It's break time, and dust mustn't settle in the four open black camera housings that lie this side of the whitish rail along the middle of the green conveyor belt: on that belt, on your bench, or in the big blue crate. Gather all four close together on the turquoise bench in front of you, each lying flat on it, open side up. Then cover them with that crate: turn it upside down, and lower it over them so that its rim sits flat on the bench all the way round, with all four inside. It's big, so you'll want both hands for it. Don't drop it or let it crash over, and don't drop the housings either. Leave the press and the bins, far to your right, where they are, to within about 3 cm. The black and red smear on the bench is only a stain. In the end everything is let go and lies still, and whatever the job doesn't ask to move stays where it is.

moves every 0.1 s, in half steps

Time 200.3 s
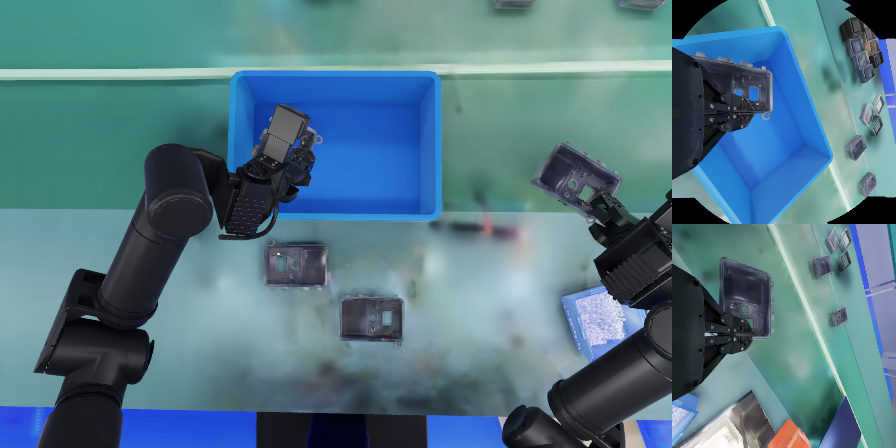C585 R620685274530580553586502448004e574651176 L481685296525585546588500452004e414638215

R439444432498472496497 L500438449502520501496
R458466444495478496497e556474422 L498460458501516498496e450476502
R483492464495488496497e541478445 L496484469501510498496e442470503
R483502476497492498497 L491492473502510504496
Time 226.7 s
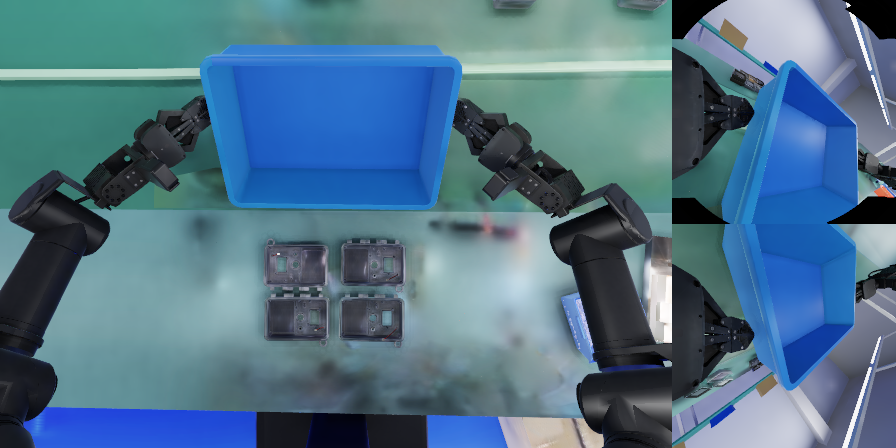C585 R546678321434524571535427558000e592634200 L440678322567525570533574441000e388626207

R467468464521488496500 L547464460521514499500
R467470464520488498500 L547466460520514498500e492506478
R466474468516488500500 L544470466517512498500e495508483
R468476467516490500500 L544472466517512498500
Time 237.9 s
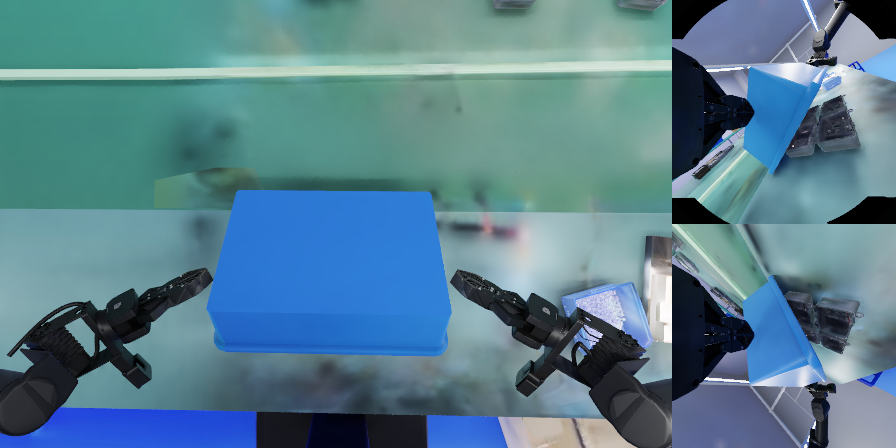C585 R545671238416523549456418463000e612609139 L440671240585524547457581538000e361582175

R484496469513494500500 L525498469512506497500
R482498468513494500500 L526498467516506500500
R479500463513494500500 L524502463514506501500
R478496470512494501500 L524500470510506497500
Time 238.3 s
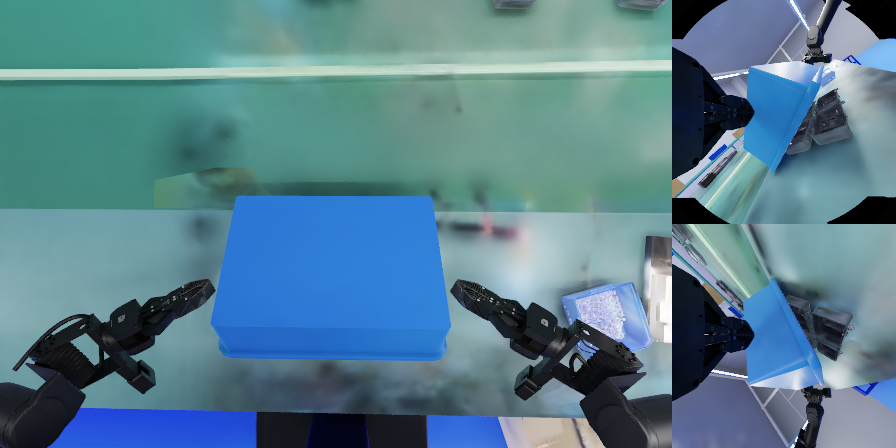C585 R545673234417523550452424455000e609609135 L440673235585523547454575547000e361584174

R476498469512494501500 L522500472512506497500
R476498466514492498500 L524500470516506500500
R476502463514492498500 L524504463514506501500
R477496471510494503500 L525498471511506499500
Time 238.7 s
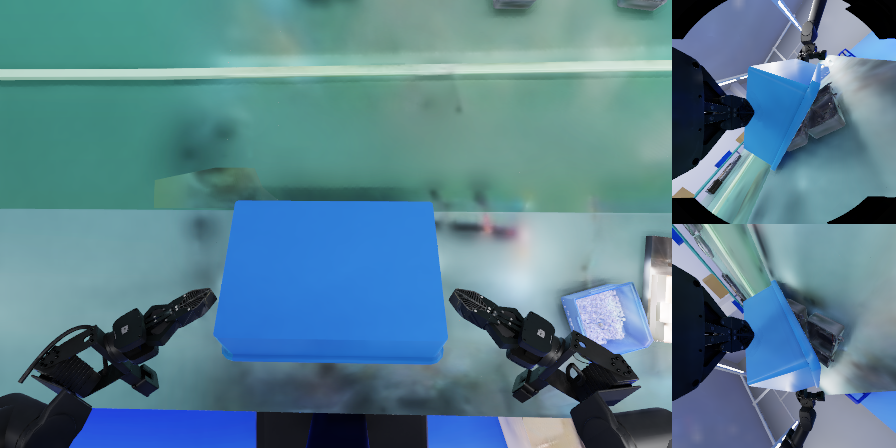C585 R545676230417523551449432447000e606610131 L440676231585522549451568554000e361587173

R477498471510494503500 L525500471512508497500
R476502469514492498500 L526504470516508500500
R477506464514494498500 L524508466516506502500
R477498471509494502500 L525500474510506497500
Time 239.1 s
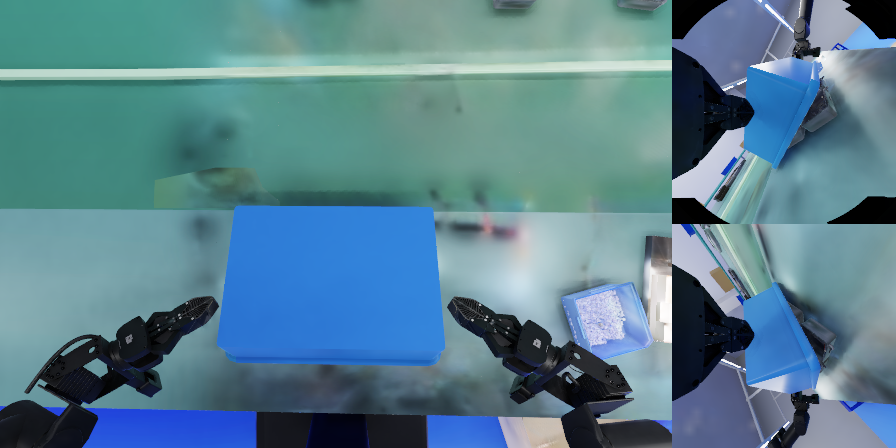C585 R545679226418523552446439441000e603611127 L440679227584522549449560561000e362591172

R475498473510494503500 L525500474510506497500
R477502471516492500500 L525502471517508501500
R476508469515492497500 L526508467517508501500
R477500477510494500500 L525500474510506497500
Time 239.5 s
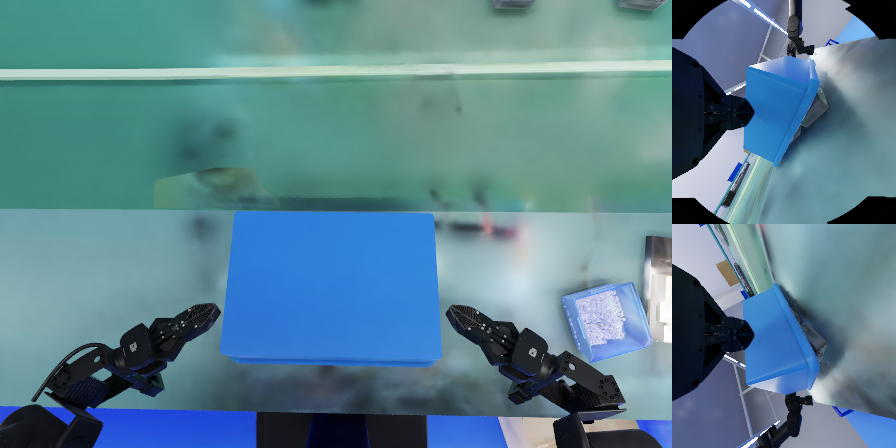C585 R545682223418522552444448435000e600613125 L440682224584522550447552567000e363595171

R477500477510494500500 L527500475511506499500
R477504474515492497500 L527504473516508502500
R475508473515492497500 L526508470516508502500
R475508473514492498500 L525508471514508501500
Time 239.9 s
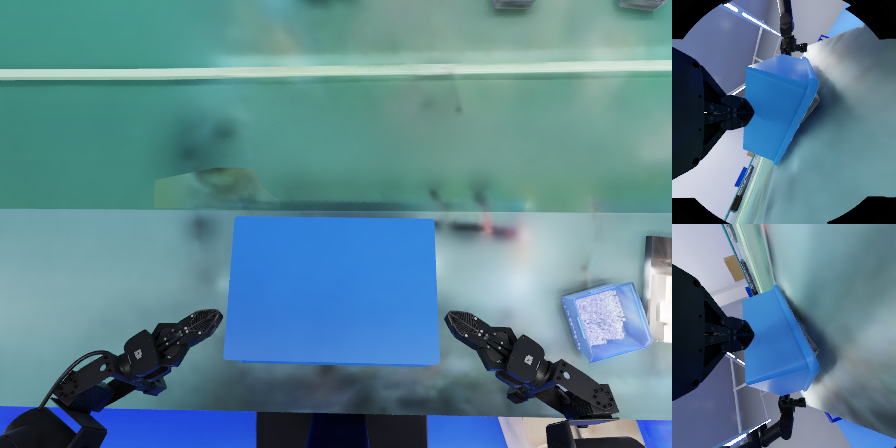C585 R545686219418523553443458430000e597615123 L440686221584522550445542572000e364599170

R476508476514492498500 L525508471516506500500
R475508477514492498500 L525506474516506500500
R476506479514494498500 L527506475513508500500
R476504481511494499500 L526502477511508499500
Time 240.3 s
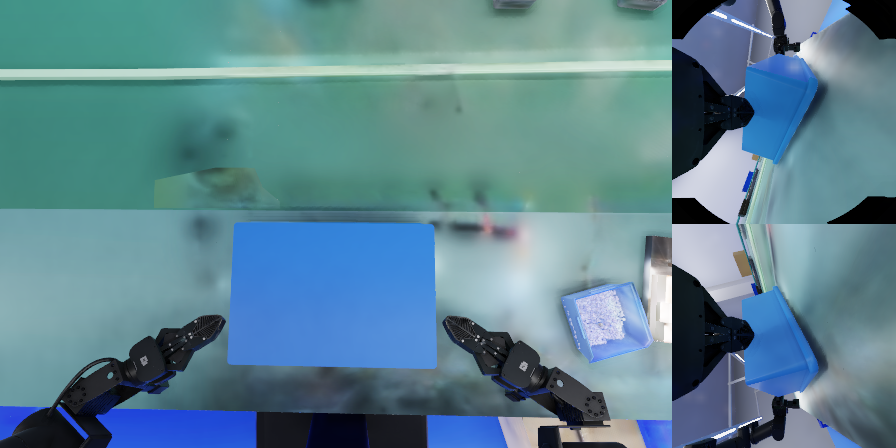C585 R545690217419523554441467426000e593617121 L440690218583522551445533577000e365604168

R475504480510492500500 L525500479511506499500
R477500487506492502500 L522500485507506498500
R482500491503494502500 L519500489502504497500
R484498495 L515500494
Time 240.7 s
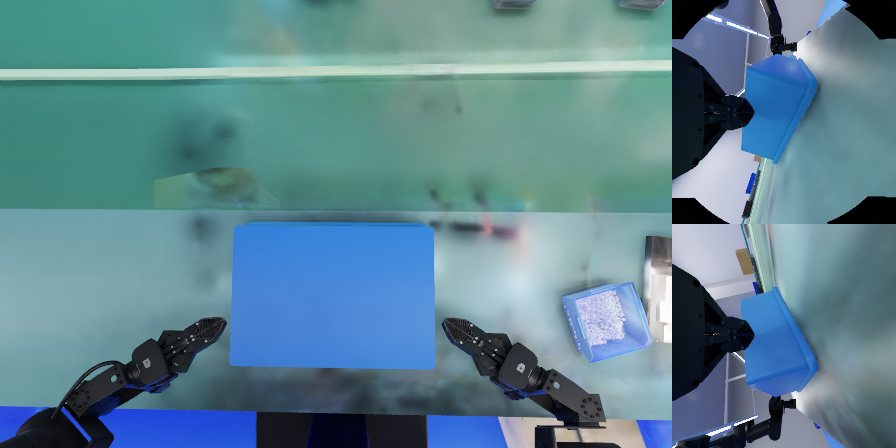C585 R545692216419523554442471424000e592619122 L440692217583522551444529578000e366607168

R487498494502498504500 L512502497501502496500
R490498497 L507500501500500497500
R494500498500500503500 L502502501
R505494497 L492496501
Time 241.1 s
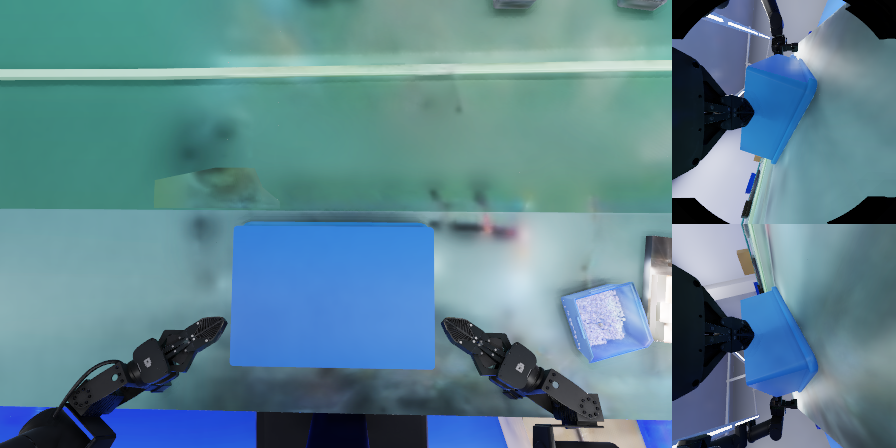C585 R545692216419521554442470425000e592620122 L440692217583521551445530578000e366607168

R515490497 L482492501
R522490497 L476492501
R538472500 L463474499
R550450498 L453452498
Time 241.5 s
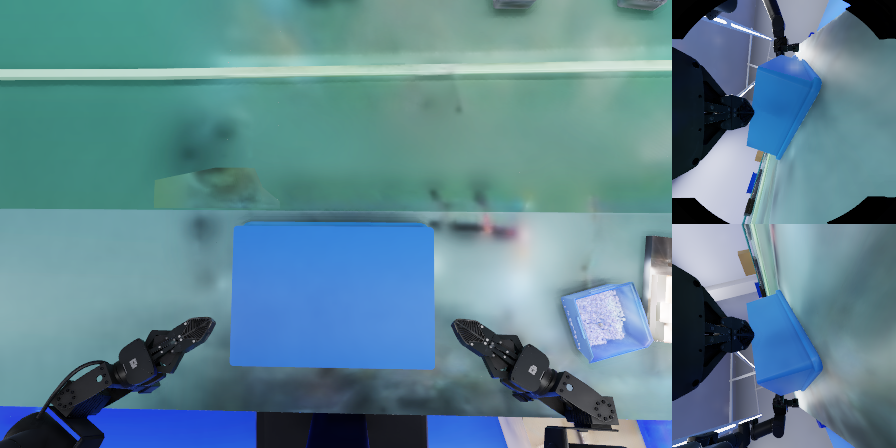C585 R550687216419520555442470425000e594616122 L434688217583521551445530578000e365603168

R547438496500498497540e539438495 L457440499500500503540
R536434493500498497540e536434493 L468434498499500502540
R525448494500498497540 L476446499500500500540
R517464495498498499540 L484462498500500500540
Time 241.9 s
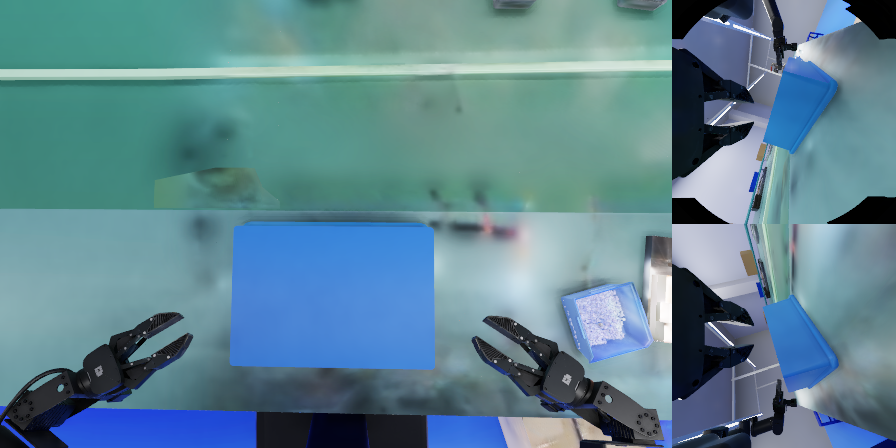C585 R557676216419521554442470424043e600606120 L427677218583522551444529578044e362591170

R508480499500498500540 L495482496498500499540
R502492497500498500540 L498492499500500500540
R501498498500500500540 L501498498501500498540
R500498500500500500533 L501498498501500498531
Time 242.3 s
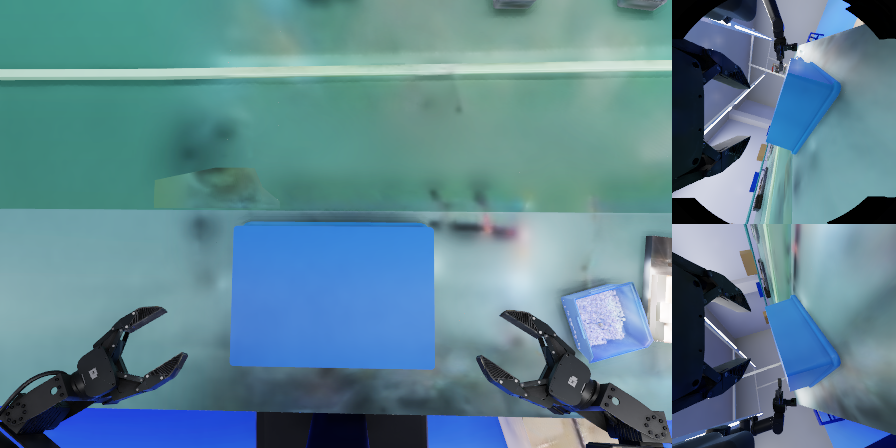C585 R557675215418521554442470424093e600604120 L427675217583521551445529578095e362589171

R500498500500500500520 L501502498500500500518
R500498500500500500509 L500500500500500500507
hold
hold
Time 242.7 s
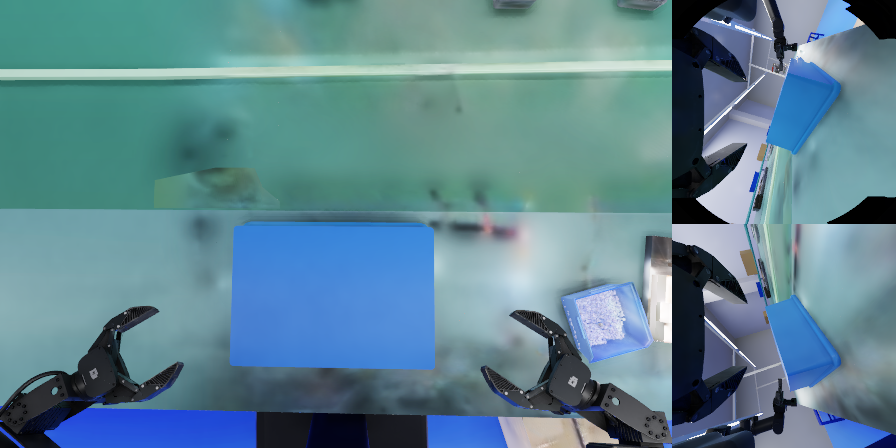C585 R557674215418521554442470424108e600604120 L427675217583521551445529578108e362589171

hold
hold
hold
hold
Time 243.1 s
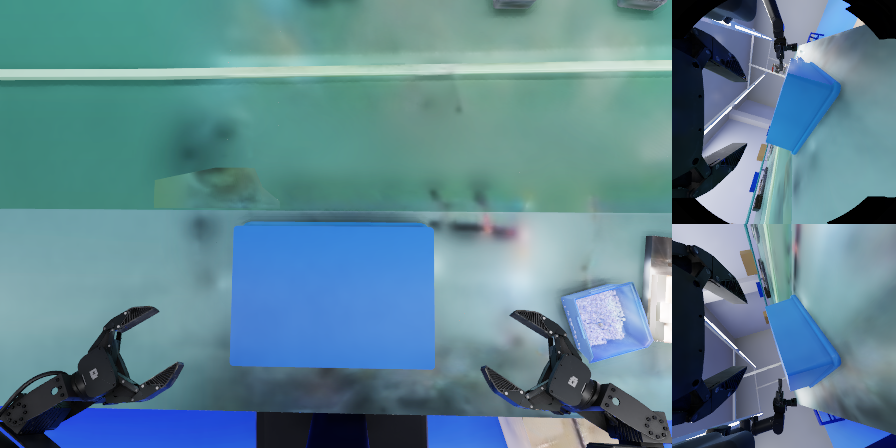C585 R557674215418521554442470424108e600604120 L427675217583521551445529578108e362589171

hold
hold
hold
hold
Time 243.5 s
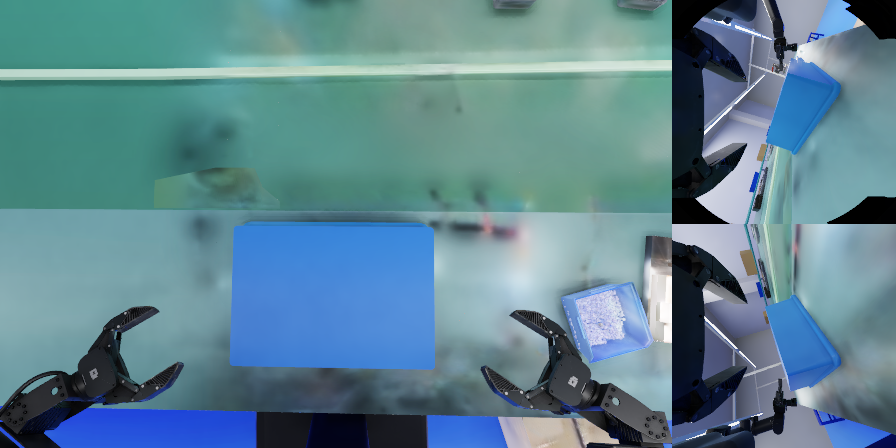C585 R557674215418521554442470424108e600604120 L427675217583521551445529578108e362589171

hold
hold
hold
hold
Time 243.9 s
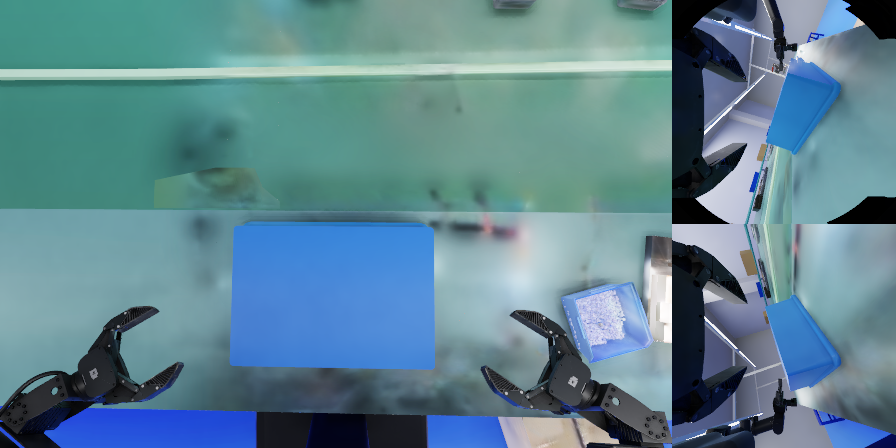C585 R557674215418521554442470424108e600604120 L427675217583521551445529578108e362589171

done
